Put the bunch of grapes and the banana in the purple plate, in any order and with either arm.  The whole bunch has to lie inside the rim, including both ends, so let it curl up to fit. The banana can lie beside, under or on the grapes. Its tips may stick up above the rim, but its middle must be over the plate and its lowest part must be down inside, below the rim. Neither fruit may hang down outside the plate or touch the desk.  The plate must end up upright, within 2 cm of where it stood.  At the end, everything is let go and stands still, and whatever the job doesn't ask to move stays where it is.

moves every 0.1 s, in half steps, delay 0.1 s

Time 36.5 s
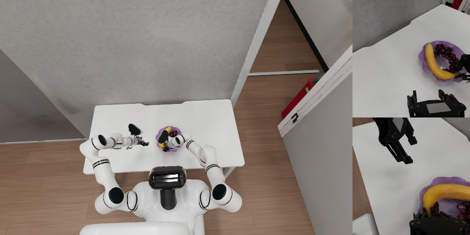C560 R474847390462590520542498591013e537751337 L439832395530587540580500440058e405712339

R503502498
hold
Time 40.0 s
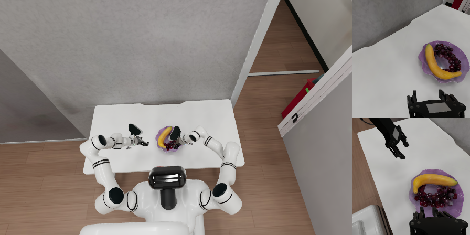C560 R493829387461590518542499591024e566744339 L439832395530587540580500440058e405712339

R504502499
hold
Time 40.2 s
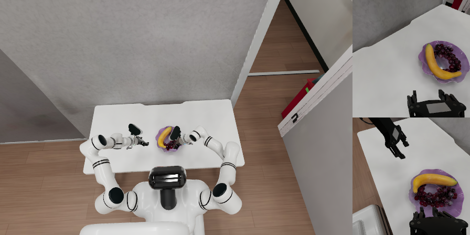C560 R493829387461590518542499591024e566744339 L439832395530587540580500440058e405712339

hold
hold
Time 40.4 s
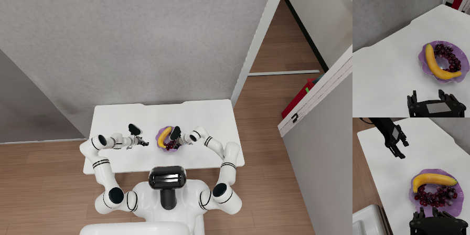C560 R494829387461590518542499591024e566744339 L439832395530587540580500440058e405712339

hold
hold
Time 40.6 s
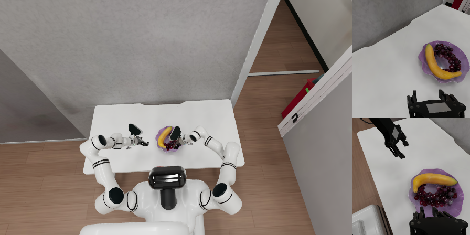C560 R494829387461590518542499591025e566744339 L439832395530587540580500440058e405712339

hold
hold
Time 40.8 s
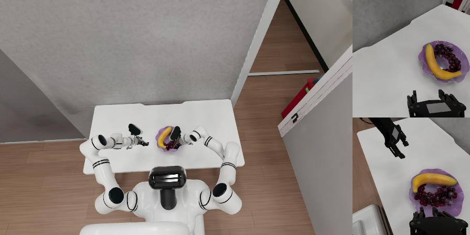C560 R494829387461590518542499591025e566744339 L439832395530587540580500440058e405712339

hold
hold
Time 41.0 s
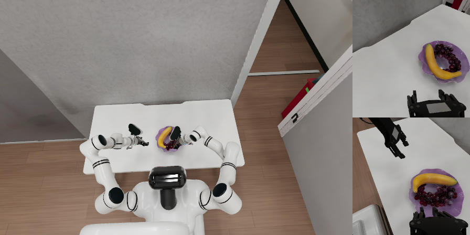C560 R494829387461590518542499591025e566744339 L439832395530587540580500440058e405712339

hold
hold
